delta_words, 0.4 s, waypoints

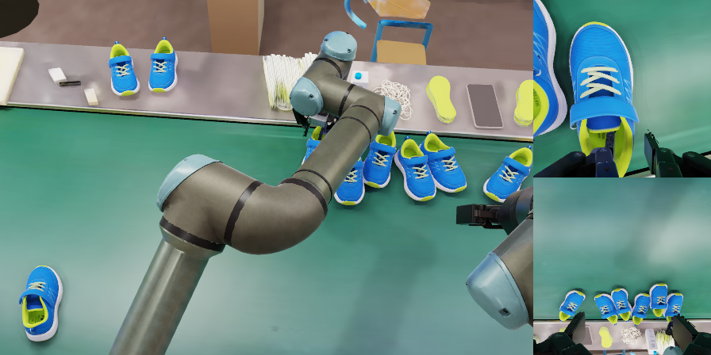R 360 781 450, 2 89 46, -100 -2 7, 88. L 122 1154 926, -12 99 3, -96 -12 27, 33. Camera 1213, 0 83 56, 100 0 0

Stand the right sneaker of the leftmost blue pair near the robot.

L left 1 down 10 close 1
